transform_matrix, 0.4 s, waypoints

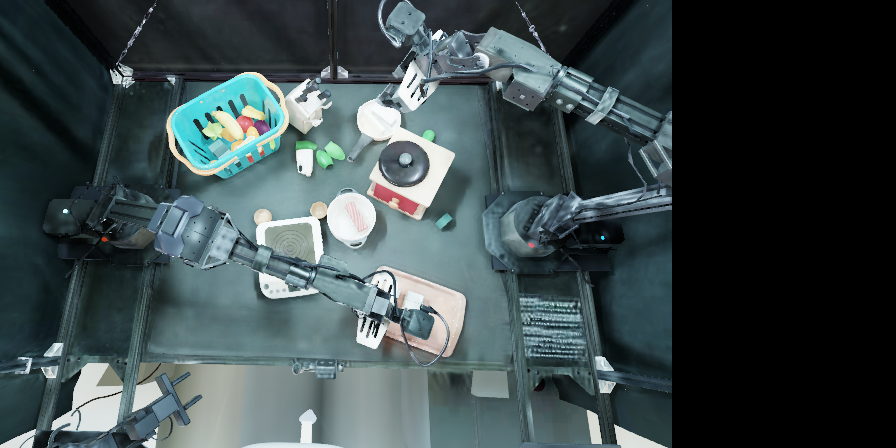R 218 -112 267, 33 54 -78, -85 52 0, 62. L -200 -123 18, -9 -27 -96, 95 -32 0, 33. Camera -234 -28 876, 27 2 -96, 2 -100 -1
right matrix: -0.405 -0.853 0.329 0.218 -0.661 0.522 0.539 -0.112 -0.632 0.001 -0.775 0.267; gripper: 0.062
left matrix: 0.309 0.946 -0.093 -0.200 0.907 -0.323 -0.269 -0.123 -0.285 -0.001 -0.959 0.018; gripper: 0.033

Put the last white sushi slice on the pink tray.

right matrix: -0.410 -0.850 0.330 0.219 -0.657 0.526 0.540 -0.113 -0.632 0.004 -0.775 0.267
left matrix: 0.293 0.952 -0.094 -0.200 0.907 -0.308 -0.287 -0.125 -0.302 -0.001 -0.953 0.026; gripper: 0.034
